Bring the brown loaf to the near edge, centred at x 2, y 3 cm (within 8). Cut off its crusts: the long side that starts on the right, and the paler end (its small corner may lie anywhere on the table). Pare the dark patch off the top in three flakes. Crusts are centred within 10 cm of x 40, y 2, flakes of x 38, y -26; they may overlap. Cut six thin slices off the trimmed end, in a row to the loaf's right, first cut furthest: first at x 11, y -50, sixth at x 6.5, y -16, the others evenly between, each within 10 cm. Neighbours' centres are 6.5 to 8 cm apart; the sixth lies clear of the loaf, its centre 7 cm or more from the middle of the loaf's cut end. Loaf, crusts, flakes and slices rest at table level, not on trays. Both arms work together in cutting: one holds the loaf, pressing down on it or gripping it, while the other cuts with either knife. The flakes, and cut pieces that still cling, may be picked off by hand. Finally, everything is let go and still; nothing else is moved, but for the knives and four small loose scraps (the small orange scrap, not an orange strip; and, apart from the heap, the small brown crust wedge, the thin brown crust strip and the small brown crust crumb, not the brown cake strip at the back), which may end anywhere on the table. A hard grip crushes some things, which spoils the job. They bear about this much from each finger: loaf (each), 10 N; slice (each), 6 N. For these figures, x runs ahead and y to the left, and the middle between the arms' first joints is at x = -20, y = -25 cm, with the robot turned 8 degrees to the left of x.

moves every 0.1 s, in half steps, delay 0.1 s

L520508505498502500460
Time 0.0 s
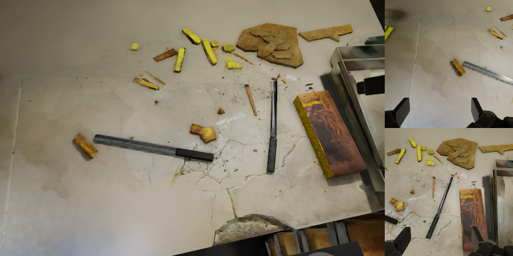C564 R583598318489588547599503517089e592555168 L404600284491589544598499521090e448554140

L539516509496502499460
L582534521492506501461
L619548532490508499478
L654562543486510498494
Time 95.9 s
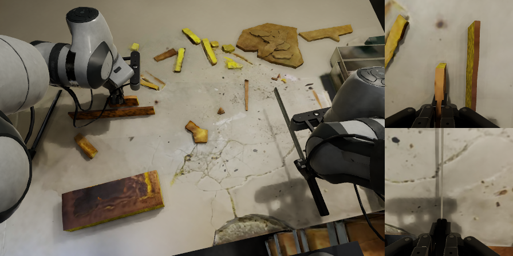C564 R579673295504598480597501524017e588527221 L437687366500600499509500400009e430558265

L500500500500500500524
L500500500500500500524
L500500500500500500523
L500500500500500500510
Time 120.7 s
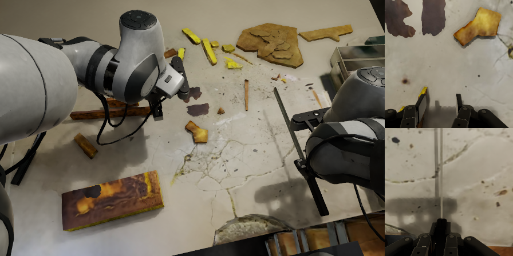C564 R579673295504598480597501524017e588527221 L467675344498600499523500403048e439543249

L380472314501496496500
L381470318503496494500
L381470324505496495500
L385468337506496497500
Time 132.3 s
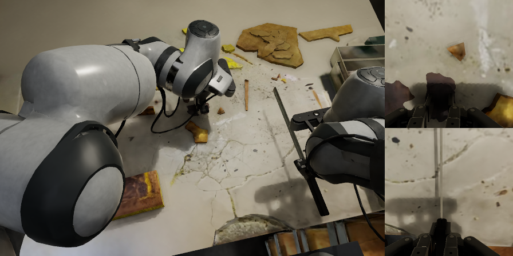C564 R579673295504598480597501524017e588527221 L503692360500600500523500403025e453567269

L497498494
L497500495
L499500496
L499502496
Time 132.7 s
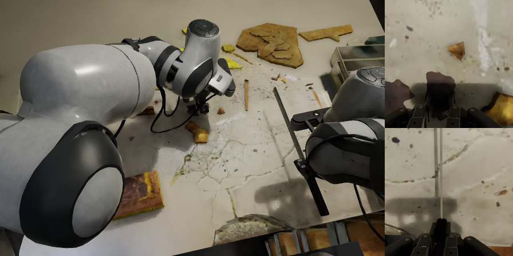C564 R579673295504598480597501524017e588527221 L503692360499600500523500403025e453567269

L501500496
hold
hold
hold
hold
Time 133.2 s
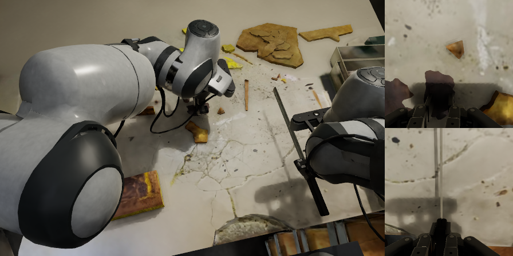C564 R579673295504598480597501524017e588527221 L503692360499600499523500403025e453566269

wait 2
L502500500500502498523
L502498500500502498523
L502498500500502498523
L502498500500502498512
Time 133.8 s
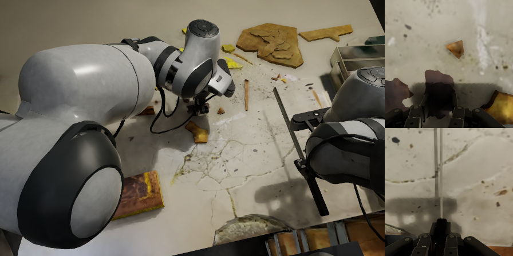C564 R579673295504598480597501524017e588527221 L503691360499600499523500403048e452566268

L502476500
L502454500
L497428495
L489410488
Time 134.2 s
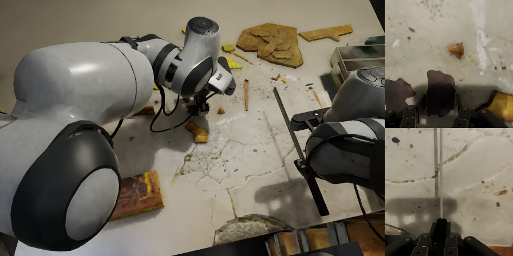C564 R579673295504598480597501524017e588527221 L503687361500600501523501403048e451563267

L465416461496500497460
L442430436493500495460
L405458394489498490460
L379480368488498486470
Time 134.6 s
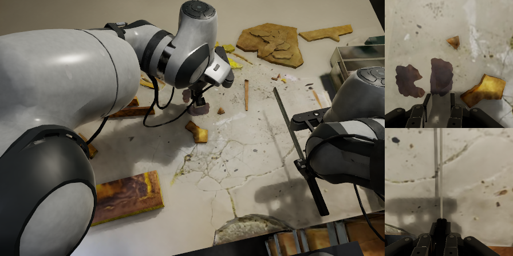C564 R579673295504598480597501524017e588527221 L496676355500600500523500403014e447554260

L363490352488498484486
L356492345490498485493
L358488343492496485500
L362484346492496485500
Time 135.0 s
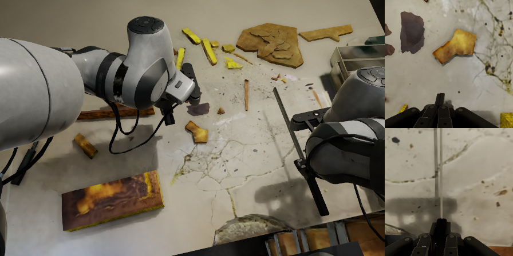C564 R579673295504598480597501524017e588527221 L474676334507599492523491403000e438541247

R478500495 L365482350494496485500
R459500490 L366480357496496485500
R414498482 L367480363496496485500
R378498473502500498490 L369480365498496486500
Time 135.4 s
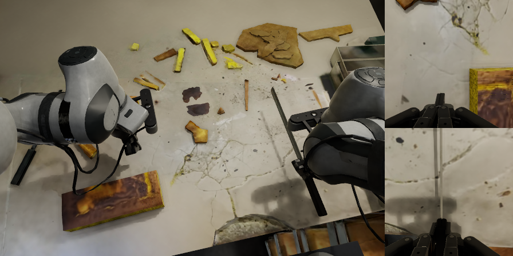C564 R576673295504598480597502525017e588527221 L454676314513598487524484404000e434533233

R348496463 L370480371498496486500
R328496458505502497490 L372478372496496485500
R320496457505502497490 L384476385496496485500
R320498459504502499490 L399474399498496486500
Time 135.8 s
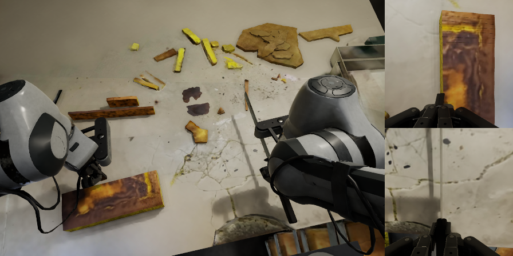C564 R550672288504598481596501527017e585527222 L429676289519596482524478405000e434528218

R319502463504502499490 L423480427500496486500
R317504465 L443488446502496488500
R315506465502504498490 L469500476503498490500
R313508464502504500490 L488510496503500492500
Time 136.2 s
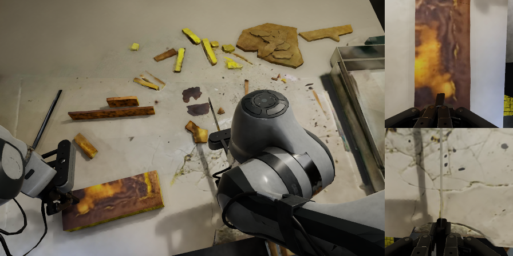C564 R522670282505599484596500529017e580527227 L417676276524595480524474406000e434527212

R317508465 L498516512505500495500
R321508466500504500490 L501522520505500497500
R343514470500504500490 L503530525505500495500
R362520477502502498490 L502534527505500495500
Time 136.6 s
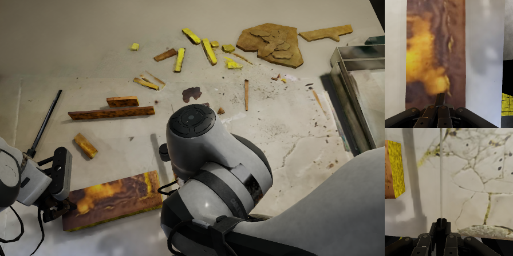C564 R498670276504599483596501530017e571528235 L417678274524595480524474406000e433527212

R393532487506502499490 L504534527505500495500
R414542492506502497490 L504534529505498495500
R438544498508504497490 L504524527503498494500
R452540497506504499490 L504518527503498494500
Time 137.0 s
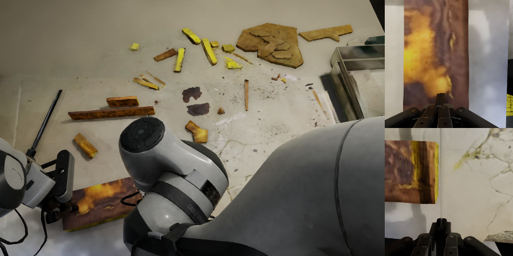C564 R482674272504599484595501530017e562531245 L417682274523595480524475406000e431528215

R469532502506504499490 L504516527503498494500
R483524506506502499490 L504516527503498494500
R491518509508502499490 L504516527503498494500
R495516509508502499490 L504516527503498494500
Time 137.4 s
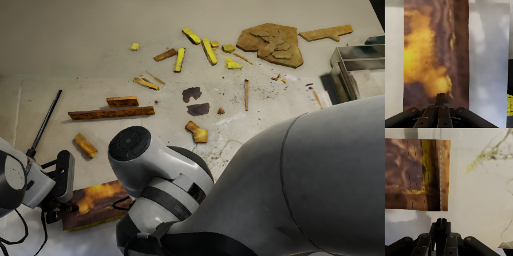C564 R477680271504599483595502530017e556534250 L417682274523595480524475406000e431528216

R499510508508504499490 L504516527503498494500
R499508508508504499490 L504516527503498494500
R499508508506504499490 L504516527503498494500
R499508508506502499490 L504516527503498494500
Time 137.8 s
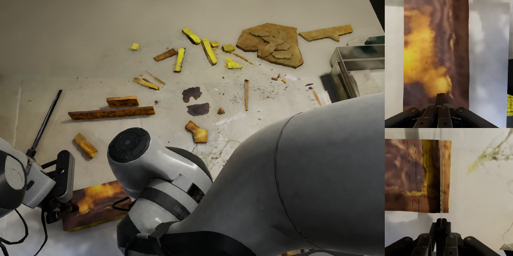C564 R476680271504599484596501530017e556534251 L417682274523595480524475406000e431528216

R499508508506502499490 L504516529503498494500
R499508508506502499490 L504516529503498494500
R499508508506502499490 L504516529505498495500
R499506508 L504516529505498495500
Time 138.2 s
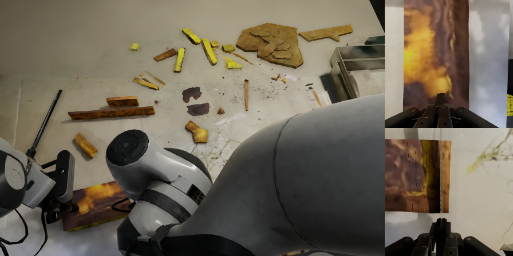C564 R476680271504599485596500529017e556534251 L417682274523595480524475406000e431528216

R499506508 L504516529505498495500
R499506508 L504514529505498495500
R499506508 L504514529505498495500
R505508507 L504518529505498495500
R511512508 L504522529505498495500
R513516508 L504522529503498494500
R515518508 L504522529503498494500
R517520508 L504522527503498494500
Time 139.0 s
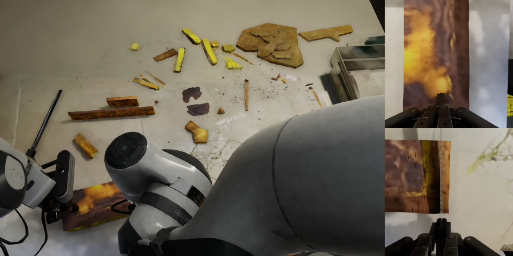C564 R476681271504599486596500529017e555535251 L417682274523595480524475406000e431528216

R517520508 L504520529503498494500
R515524508 L504520529503498494500
R511526506 L504520527503498494500
R508518497 L504520527503498494500
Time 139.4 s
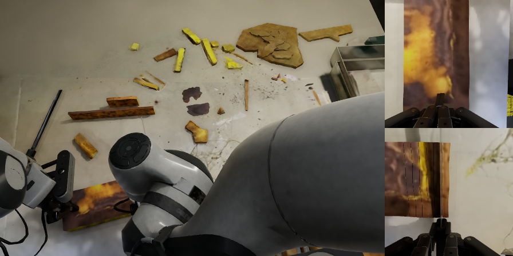C564 R477684272503599487596501529017e555535252 L417682274523595480524475406000e431528216

R505508493 L504520527503498494500
R505500493 L504520527503498494500
R505496495 L504520527503498494500
R505496495 L504520527503498494500
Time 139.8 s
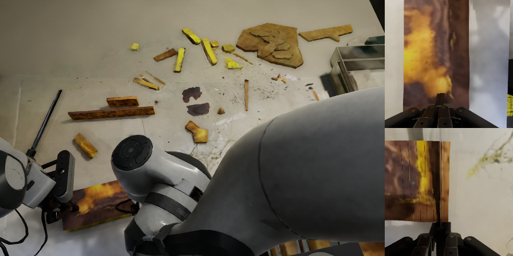C564 R477685272503599486596501529017e554536253 L417682274523595480524475406000e431528216

R505496495 L504520527503498494500
R505496495 L504520527503498494500
R505496495 L504520527503498494500
R505496495 L504520527503498494500
R505496497 L504520527503498494500
R506496497 L504520527503498494500
R506496497 L504520527503498494500
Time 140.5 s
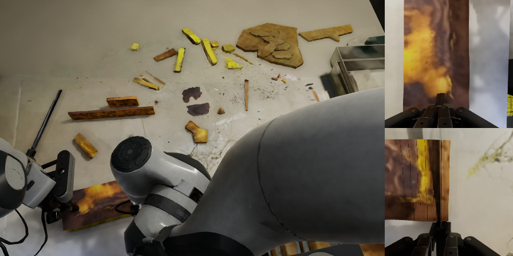C564 R476685272504599487596500529017e553536253 L417682274523595480524475406000e431528216

R506496497 L504520527503498494500
R504496499 L504520527503498494500
R504496499 L504520527503498494500
R504496501 L504520527503498494500
R504494501 L504520527503498494500
R502494502 L504520527503498494500
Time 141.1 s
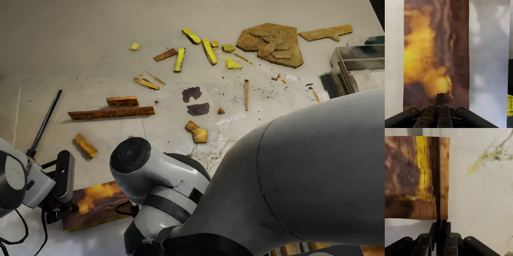C564 R477685271504599486596500529017e553536253 L417682274523595480524475406000e431528216

R502494502 L504520527503498494500
R502494502 L504520527503498494500
R502494502 L504520527503498494500
R500496502 L504520527503498494500
R500496502 L504520527503498494500
L504520527503498494500
L504520527503498494500
